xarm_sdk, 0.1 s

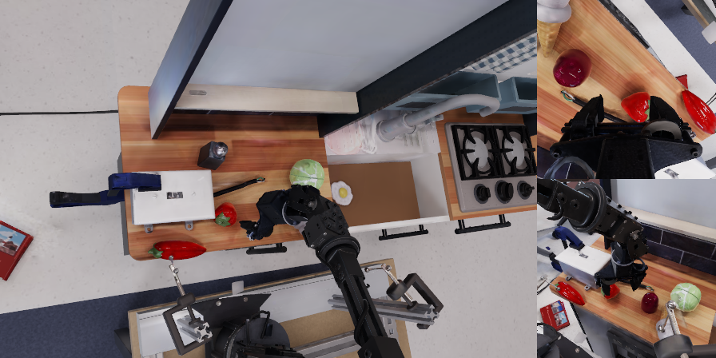R 205 -35 173, 8 15 -98, -70 71 5, 48. Camera 158 247 800, 15 -43 -89, -10 -90 42
arm.set_servo_cartesian([205.3, -35.0, 173.4, 176.9, 9.5, -135.7])
arm.set_gripper_position(759)

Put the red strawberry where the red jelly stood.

arm.set_servo_cartesian([205.9, -24.6, 171.5, 177.8, 8.8, -134.3])
arm.set_gripper_position(756)
